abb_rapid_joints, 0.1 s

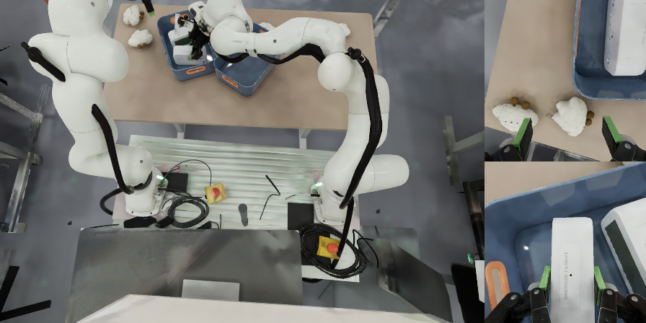R joints 8 60 58 -75 -30 135 -37, 527 230 64, -5 52 -85, 100 9 0, 47. L joints -5 21 5 -88 -2 109 66, 670 401 146, -1 0 -100, -90 -43 1, 82. Camera -209 -16 1050, 26 1 -97, 5 -100 1
T_ROB_R: MoveAbsJ [8.0,59.9,58.4,-75.1,-30.4,135.1,-37.1], vmax, fine, tool0;
T_ROB_R: g_MoveTo 47.2;
T_ROB_L: MoveAbsJ [-5.0,21.0,5.3,-88.1,-1.7,109.4,66.3], vmax, fine, tool0;
T_ROB_L: g_MoveTo 82.3;

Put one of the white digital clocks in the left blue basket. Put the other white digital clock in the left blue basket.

T_ROB_R: MoveAbsJ [7.9,60.1,58.2,-75.3,-30.5,135.5,-37.2], vmax, fine, tool0;
T_ROB_R: g_MoveTo 12.8;
T_ROB_L: g_MoveTo 82.2;
